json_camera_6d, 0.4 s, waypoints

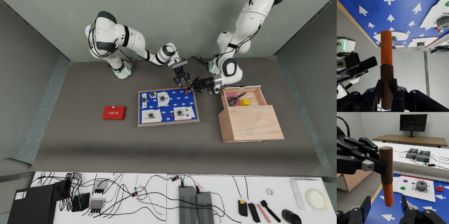R 138 -216 929, 37 93 1, -92 37 -9, 55. L 160 -192 870, -95 17 27, 7 94 -34, 22. Camera 1054, -4 -33 -94
{"right": {"position": [0.138, -0.216, 0.929], "rotation": [0.090, -0.022, -0.996, -0.923, 0.374, -0.092], "gripper": 0.055}, "left": {"position": [0.160, -0.192, 0.870], "rotation": [0.316, 0.303, 0.899, 0.073, 0.937, -0.341], "gripper": 0.022}}

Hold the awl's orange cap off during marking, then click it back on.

{"right": {"position": [0.159, -0.166, 0.933], "rotation": [0.093, -0.025, -0.995, -0.920, 0.381, -0.095], "gripper": 0.055}, "left": {"position": [0.160, -0.192, 0.868], "rotation": [0.354, 0.290, 0.889, 0.072, 0.940, -0.335], "gripper": 0.000}}
